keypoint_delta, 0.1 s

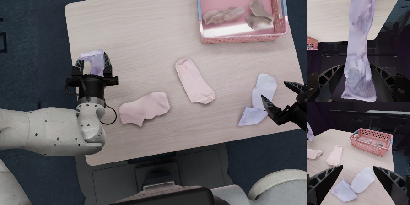R 372 928 172, -43 60 68, 85 1 52, 80. L -180 903 281, -5 32 95, -100 -1 -5, 58. Camera 1077, 0 99 15, 100 0 0

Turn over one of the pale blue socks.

L503504498542477509461476505
